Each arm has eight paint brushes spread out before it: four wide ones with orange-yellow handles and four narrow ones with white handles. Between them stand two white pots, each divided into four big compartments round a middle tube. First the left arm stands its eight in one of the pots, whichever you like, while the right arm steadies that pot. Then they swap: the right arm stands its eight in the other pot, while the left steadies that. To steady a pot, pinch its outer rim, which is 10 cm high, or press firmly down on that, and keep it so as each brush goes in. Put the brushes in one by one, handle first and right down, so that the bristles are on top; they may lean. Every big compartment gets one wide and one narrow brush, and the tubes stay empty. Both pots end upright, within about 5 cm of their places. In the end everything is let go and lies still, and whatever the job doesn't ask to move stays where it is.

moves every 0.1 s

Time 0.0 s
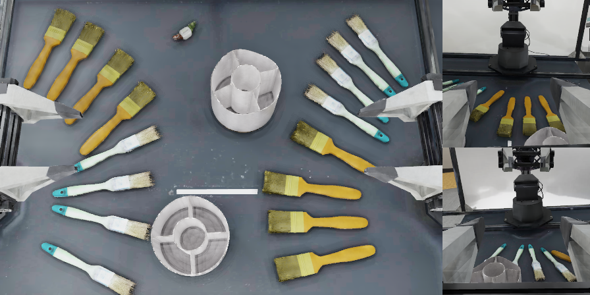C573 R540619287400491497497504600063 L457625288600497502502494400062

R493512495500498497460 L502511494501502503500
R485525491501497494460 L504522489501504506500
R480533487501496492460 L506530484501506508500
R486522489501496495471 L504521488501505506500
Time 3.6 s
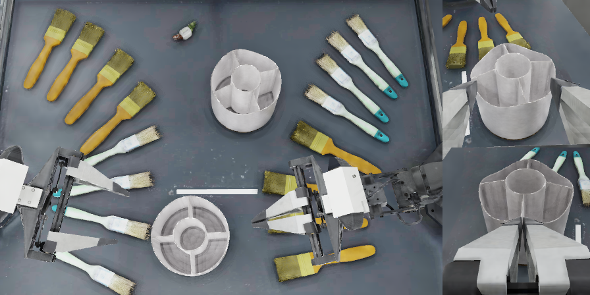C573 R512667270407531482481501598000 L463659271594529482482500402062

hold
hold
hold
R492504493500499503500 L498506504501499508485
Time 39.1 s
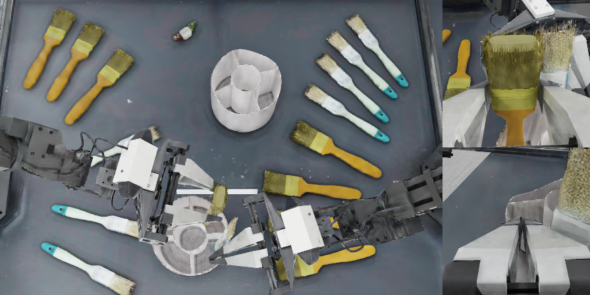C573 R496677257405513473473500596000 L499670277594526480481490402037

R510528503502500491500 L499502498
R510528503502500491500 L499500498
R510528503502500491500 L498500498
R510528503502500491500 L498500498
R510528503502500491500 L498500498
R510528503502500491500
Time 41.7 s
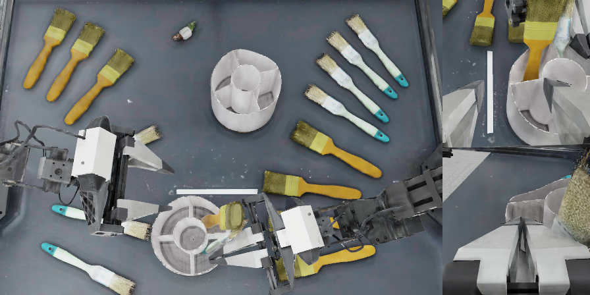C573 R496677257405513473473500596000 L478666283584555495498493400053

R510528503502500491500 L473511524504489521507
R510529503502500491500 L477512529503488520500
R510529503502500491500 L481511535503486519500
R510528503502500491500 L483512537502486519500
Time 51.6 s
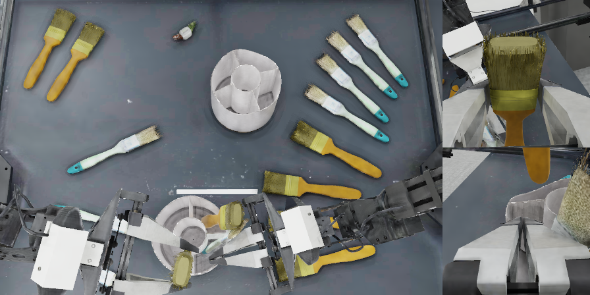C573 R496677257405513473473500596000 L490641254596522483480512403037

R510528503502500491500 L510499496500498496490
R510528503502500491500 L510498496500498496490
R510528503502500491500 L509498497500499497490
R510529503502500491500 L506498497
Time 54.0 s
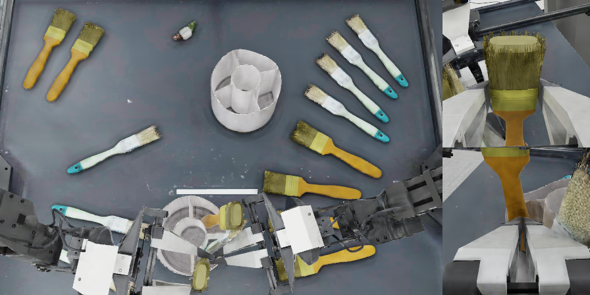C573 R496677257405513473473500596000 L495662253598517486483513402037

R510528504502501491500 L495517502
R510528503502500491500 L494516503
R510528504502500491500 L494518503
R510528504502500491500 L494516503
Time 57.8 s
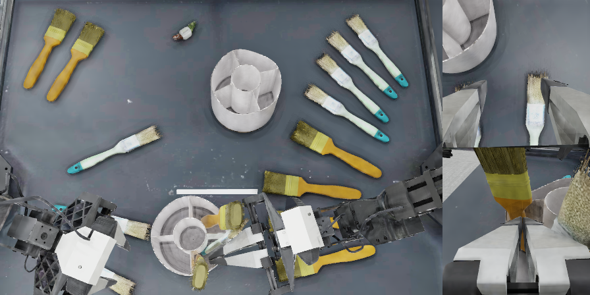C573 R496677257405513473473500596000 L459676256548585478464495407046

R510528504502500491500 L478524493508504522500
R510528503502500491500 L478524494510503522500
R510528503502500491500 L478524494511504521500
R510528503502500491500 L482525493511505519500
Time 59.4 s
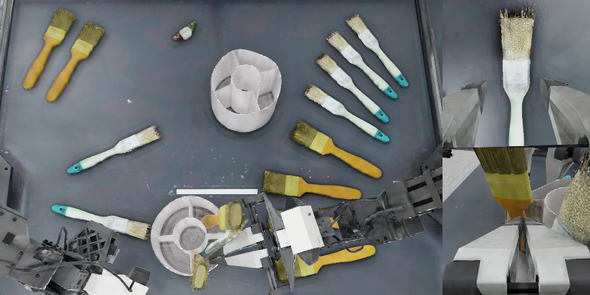C573 R496677257405513473473500596000 L448696252508600495459499409046

R510528503502500491500 L503504496
R510528503502500491500 L503503496
R510528504502500491500 L502502496
R510528504502500491500 L502502496
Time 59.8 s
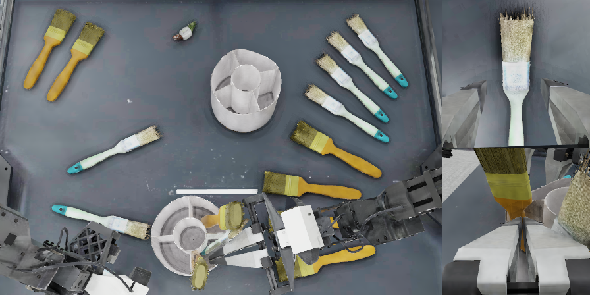C573 R496677257405513473473500596000 L449696252508600495459499409046

R510528503502500491500 L502502496
R510528503502500491500 L501502498
R510528503502500491500
R510528503502500491500
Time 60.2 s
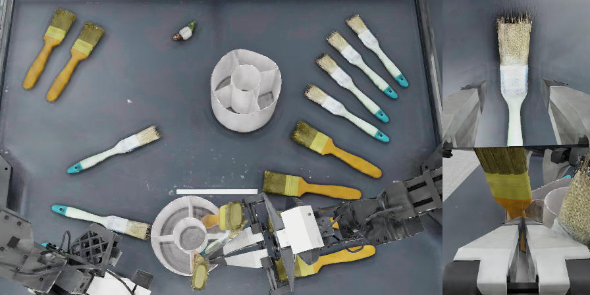C573 R496677257405513473473500596000 L449697251508600495458499409046

R510528503502500491500
R510528503502500491500
R510528503502500491500 L502509499
R510528504502500491500 L504518498501500501500
R510528504502500491500 L503518499
R510528503502500491500 L503514498
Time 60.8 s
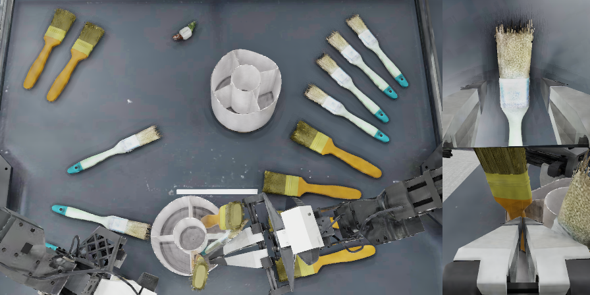C573 R496677257405513473473500596000 L450702251507600496458499409046

R510528503502500491500 L502509499
R510528503502500491500 L501507500
R510528503502500491500 L501505500
R510528503502500491500 L501504500
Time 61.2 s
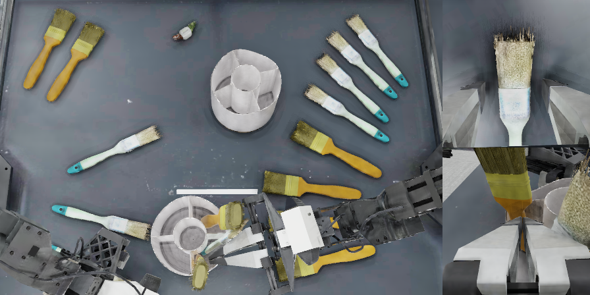C573 R496677257405513473473500596000 L450704251507600496458500409046

R510528503502500491500 L500503500500499499460
R510528503502500491500 L500502500500499499460
R510528504502500491500 L500500500500500500500
R510528503502500491500 L500500500500500500508
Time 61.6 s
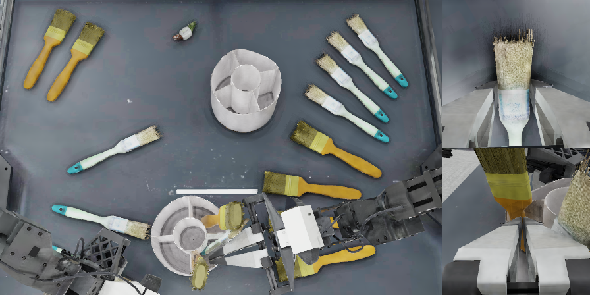C573 R496677257405513473473500596000 L451704251507600496458500409025

R510528503502500491500 L499500500500500500508
R510528503502500491500 L500500500500500500506
R510528503502500491500
R510528503502500491500
R510528504502500491500
R510528503502500491500
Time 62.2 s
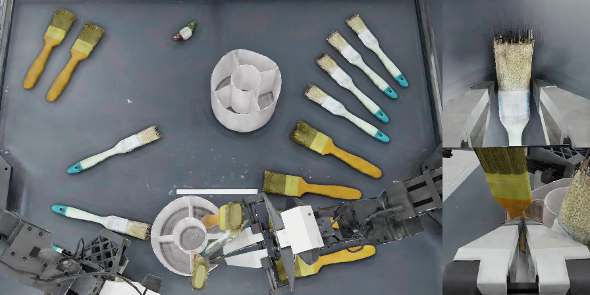C573 R496677257405513473473500596000 L451704251507600496458500409031

R510528503502500491500 L499500501500500500468
R510528503502500491500 L499500501500500500468
R510528503502500491500 L499500500500500500475
R510528504502500491500 L499500500500500500475
R510528504502500491500 L499500500500500500475
R510528503502500491500 L500479504497498494490
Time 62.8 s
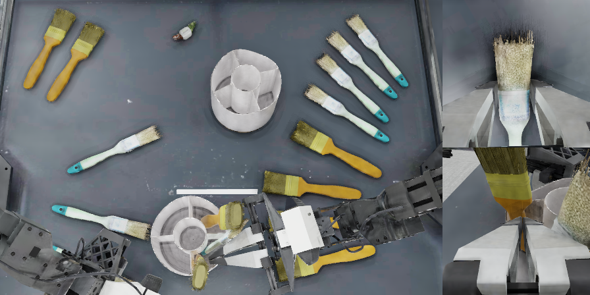C573 R496677257405513473473500596000 L451704251507600496458500409025

R510528503502500491500 L502457507495497488490
R510528503502500491500 L505448513493495483490
R510528503502500491500 L506452520493492481490
R510528503502500491500 L506458525492490481490
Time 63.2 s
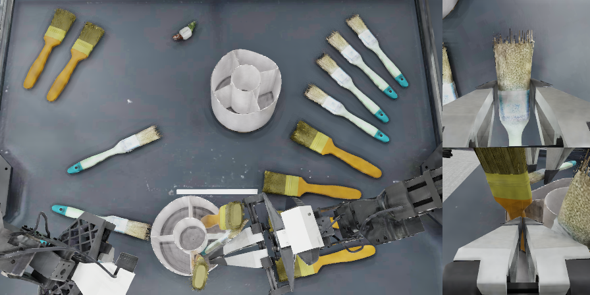C573 R496677257405513473473500596000 L452689254524596490462500407025

R510528503502500491500 L506460525492490481490
R510528503502500491500 L507462525493490481490
R510528504502500491500 L507462525493489481490
R510528503502500491500 L508463524494489481490
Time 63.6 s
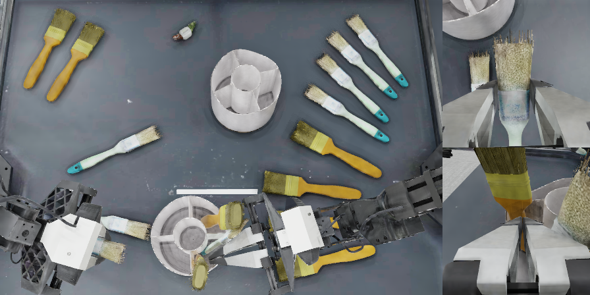C573 R496677257405513473473500596000 L454673263551585486475499403025

R510528503502500491500 L510465524494489481490
R510528503502500491500 L513466524494490481490
R510528503502500491500 L514467525494489481490
R510528504502500491500 L516468525494489481490
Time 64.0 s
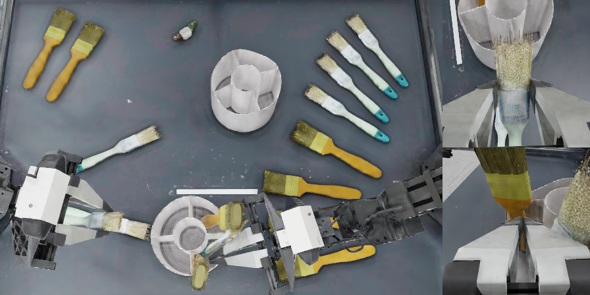C573 R496677257405513473473500596000 L458661271571570488487496401025

R510528504502500491500 L518468525494489481490
R510528503502500491500 L521470525494490481490
R510528503502500491500 L524471525494490481490
R510528503502500491500 L528473522495492480490
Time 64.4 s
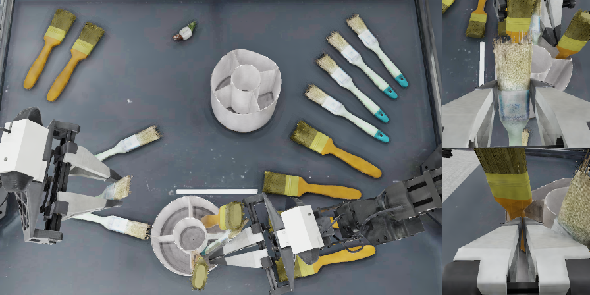C573 R496677257405513473473500596000 L465649279587550493497490401025

R510528503502500491500 L531476520495494480490
R510528503502500491500 L535482513494497480490
R510528503502500491500 L539486509495500479490
R510528503502500491500 L540490503497503480490
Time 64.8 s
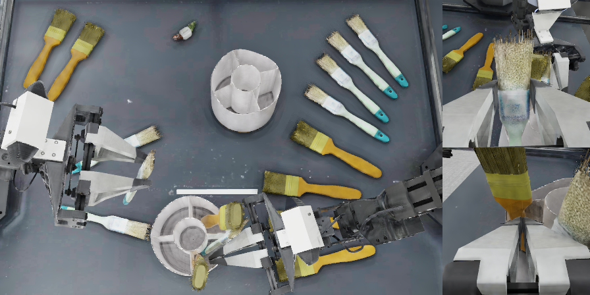C573 R496677257405513473473500596000 L477643284596526493498484401025

R510528504502500491500 L537493500497504483490
R510528504502500491500 L532494498498505485490
R510528503502500491500 L520494499499503490490
R510528503502500491500 L517495500499502492490
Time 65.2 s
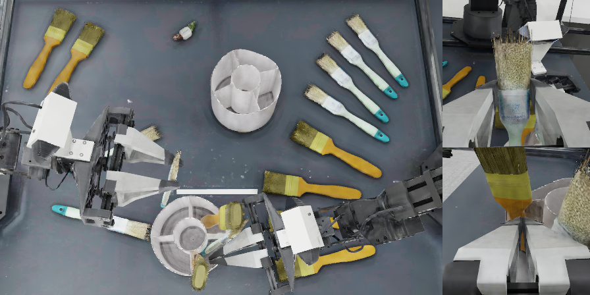C573 R496677257405513473473500596000 L486642283599512488490483402025

R510528503502500491500 L517496499499502493490
R510528503502500491500 L518495500500502493490
R510528503502500491500 L516496501500502493490
R510528503502500491500 L514496501500502494490
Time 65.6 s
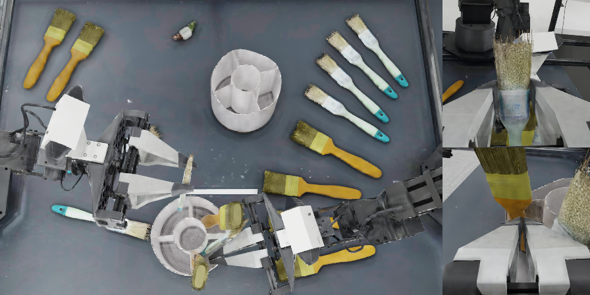C573 R496677257405513473473500596000 L490642282599505485486483402025

R510528503502500491500 L513496501500501494490
R510528503502500491500 L512495501500501495490
R510528503502500491500 L512495501500501495490
R510528504502500491500 L510496502501501495490
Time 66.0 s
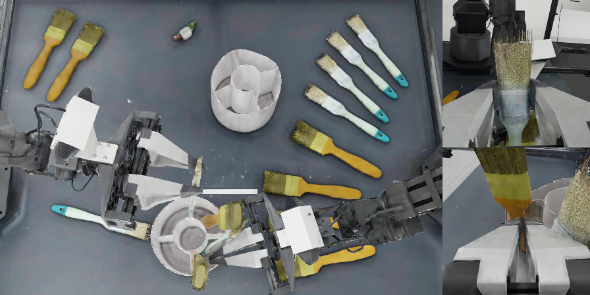C573 R496677257405513473473500596000 L493642281598500483483483403025

R510528503502500491500 L507496503501500497490
R510528503502500491500 L505497503
R510528503502500491500 L504496503
R510528503502500491500 L504497503
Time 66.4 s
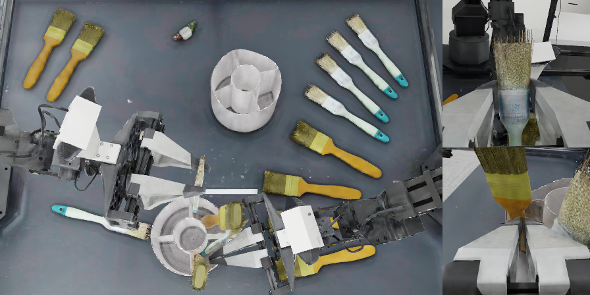C573 R496677257405513473473500596000 L494642281598499482482484403025

R510528504502500491500 L504497503
R510528504502500491500 L503498502
R510528503502500491500 L501499502
R510528503502500491500
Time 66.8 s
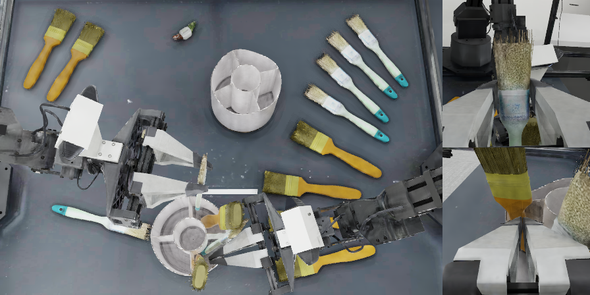C573 R496677257405513473473500596000 L494641281598499483483485403025

R510528503502500491500
R510528503502500491500
R510528503502500491500
R510528503502500491500 L500514499
R510528504502500491500 L499527499
R510528504502500491500 L497538498
R510528503502500491500 L494543497499500500490
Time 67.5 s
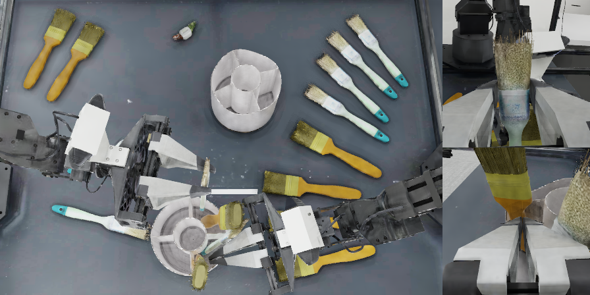C573 R496677257405513473473500596000 L495649282599497484483485403025

R510528503502500491500 L493540497
R510528503502500491500 L492536496
R510528503502500491500 L492533496
R510528503502500491500 L492531496500501506490
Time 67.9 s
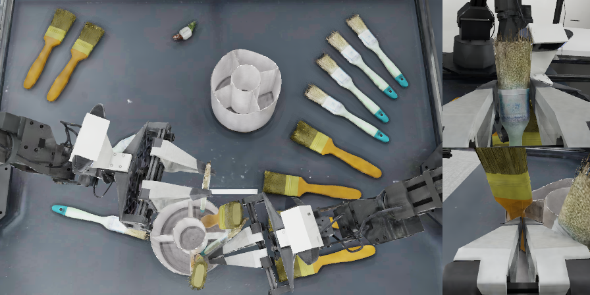C573 R496677257404513473473500596000 L495653282598488484483485403025

R511528503502500491500 L491536495501501508490
R511528503502500491500 L491540495501501510490
R511528504502500491500 L492529497500501506490
R511528504502500491500 L493517497
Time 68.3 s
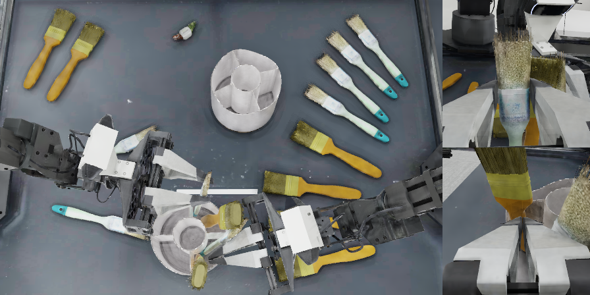C573 R496677257405513473473500596000 L495664281599496484483485403025

R511528504502500491500 L493514497
R511528503502500491500 L493513497
R511528503502500491500 L493513497
R511528503502500491500 L493512497
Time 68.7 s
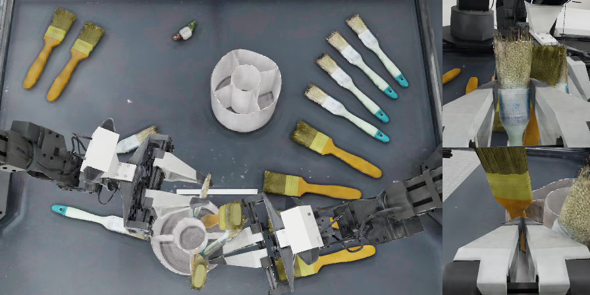C573 R496677257405513473473500596000 L494667281599495483483485403025

R511528504502500491500 L493509498
R511528504502500491500 L494507498
R511528503502500491500 L494505498
R511528503502500491500 L494505498
R511528503502500491500 L494505498
R511528503502500491500 L494505498
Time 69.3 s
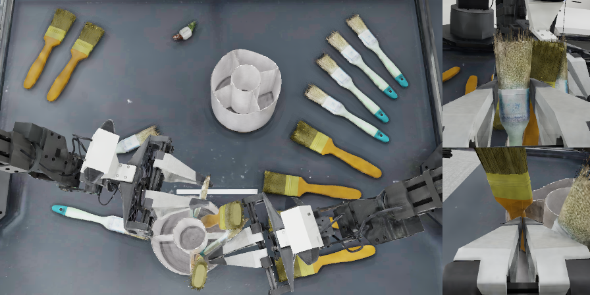C573 R496677257405513473473500596000 L494668281599496483483485403025

R511528504502500491500 L495505498
R511528503502500491500 L496503499
R511528503502500491500 L498501499
R511528503502500491500
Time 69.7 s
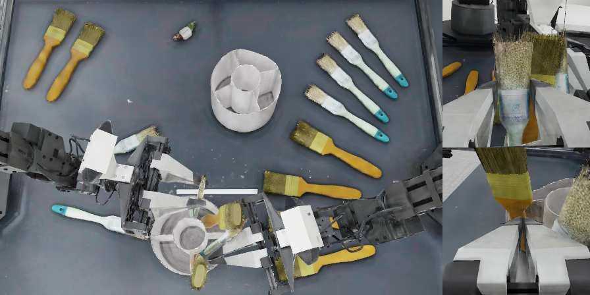C573 R496677257405513473473500596000 L493669281599497484483485403025

R510528504502500491500
R511528504502500491500
R511528503502500491500 L500499499500500500514
R511528503502500491500 L500499499500500500510
R511528503502500491500 L500499499500500500507
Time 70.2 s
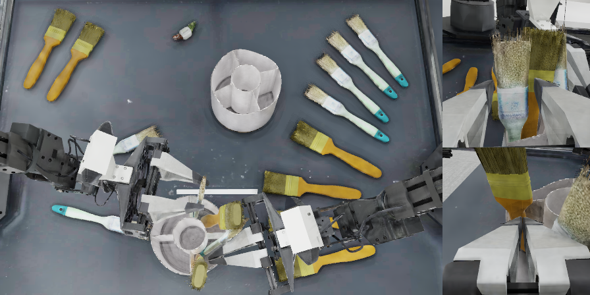C573 R496677257405513473473500596000 L492669281599498484483484403034

R510528504502500491500 L501497500
R511528503502500491500 L501498500
R511528503502500491500 L501497500
R511528503502500491500 L487495502500500501500
R510528504502500491500 L474493505501499503500
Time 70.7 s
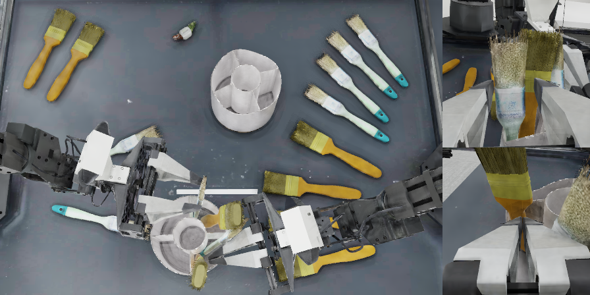C573 R496677257405513473473500596000 L490668281599499483483484403034

R511528503502500491500 L471493507502497511500
R511528503502500491500 L474494508502495517500
R511528503502500491500 L477497507503495521500
R511528503502500491500 L479500505504495522500
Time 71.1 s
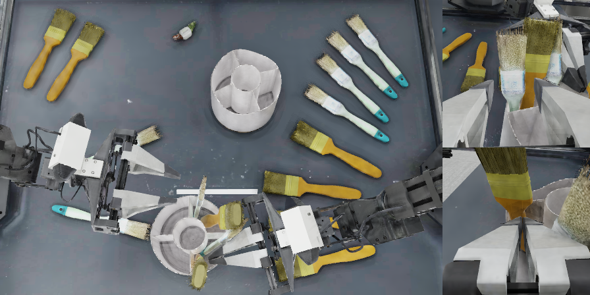C573 R496677257405513473473500596000 L482666283598515488490485402034

R511528503502500491500 L479505502505496523500
R510528504502500491500 L479508500505497524500
R511528503502500491500 L480512499506499523513
R511528503502500491500 L482513498507500522513
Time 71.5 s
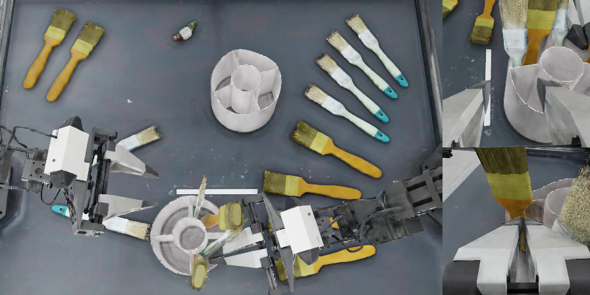C573 R496677257405513473473500596000 L473669282589546493497490401042

R511528503502500491500 L485513497508501522508
R511528503502500491500 L485513496507502522500
R511528503502500491500 L485514494505503521500
R510528504502500491500 L485515494505503521500
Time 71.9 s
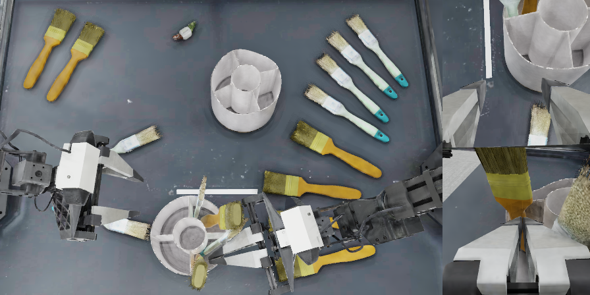C573 R496677257405513473473500596000 L465674281573568494495497400047

R510528504502500491500 L485516493506505521500
R511528503502500491500 L486516494508507521500
R511528503502500491500 L486517494506506521500
R511528503502500491500 L485519494505506522500
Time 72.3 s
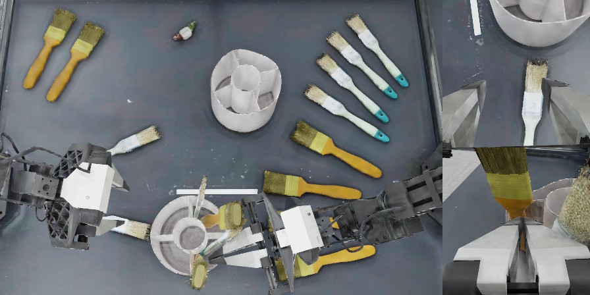C573 R496677257405513473473500596000 L458680278553585495488502401047

R511528503502500491500 L484519493504506523500
R510528504502500491500 L484519493503506523500
R510528504502500491500 L487520493502506521500
R511528503502500491500 L491522494502505519500
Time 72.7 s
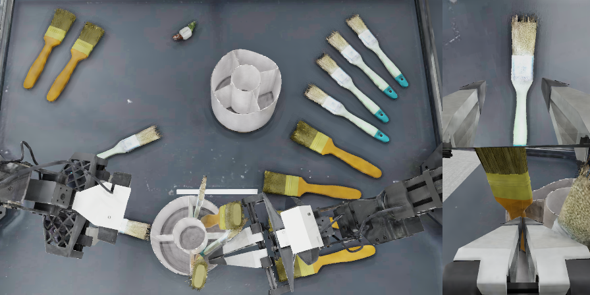C573 R496677257405513473473500596000 L452687276529596495480501402047

R511528503502500491500 L495519495501503515500
R511528503502500491500 L501516495501502509500
R511528503502500491500 L505514497501501505500
R510528504502500491500 L507512497
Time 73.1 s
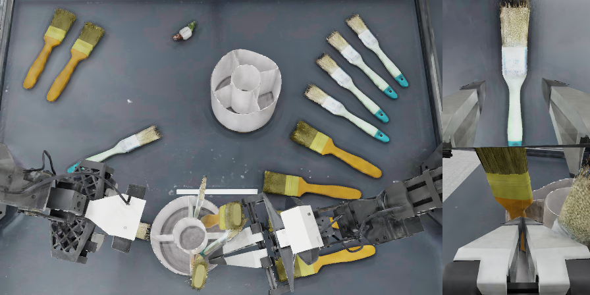C573 R496677257405513473473500596000 L451692275518598496477500403047

R511528503502500491500 L508510498
R511528503502500491500 L508510498
R511528503502500491500 L507510499500500501500
R511528503502500491500 L507509499
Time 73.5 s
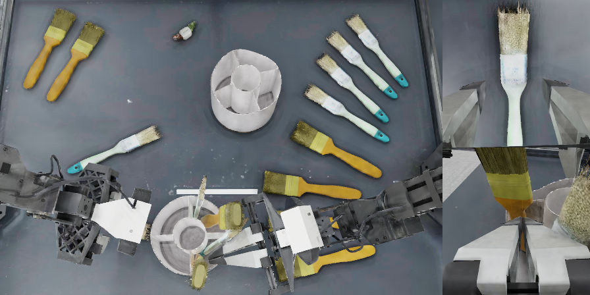C573 R496677257405513473473500596000 L452695274517598496477500403047

R511528503502500491500 L506508499
R511528503502500491500 L506505499
R510528504502500491500 L505503499
R510528504502500491500 L504502500
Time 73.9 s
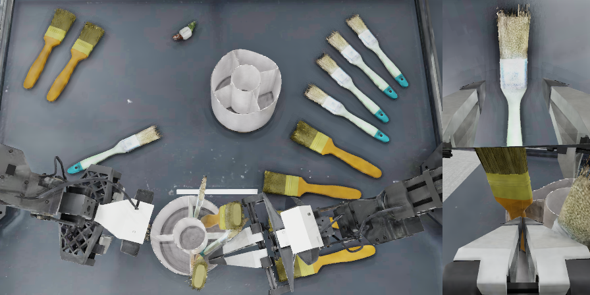C573 R496677257405513473473500596000 L452696274517598496477500403047

R511528503502500491500 L504502500
R511528503502500491500 L504502500
R511528503502500491500 L504502500
R511528503502500491500 L504501500
R511528503502500491500 L502501500
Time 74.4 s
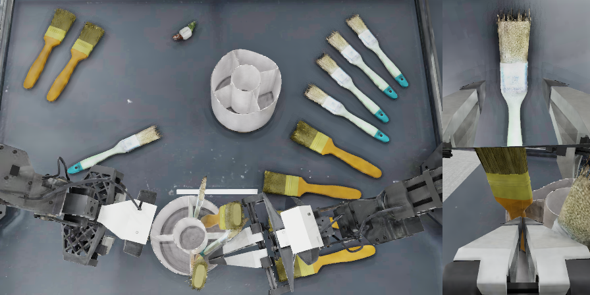C573 R496677257405513473473500596000 L453697274517598496477500403047

R510528504502500491500
R510528504502500491500
R511528503502500491500
R511528503502500491500
R511528503502500491500 L502506499
R511528503502500491500 L504511499500500501500
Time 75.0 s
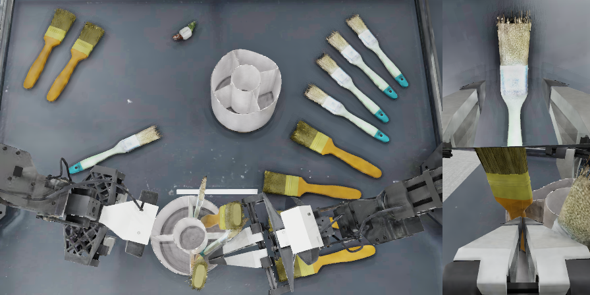C573 R496677257405513473473500596000 L453698274517599496477500403047

R510528504502500491500 L505512499
R510528504502500491500 L503508499
R511528503502500491500 L502506499
R511528503502500491500 L503506500
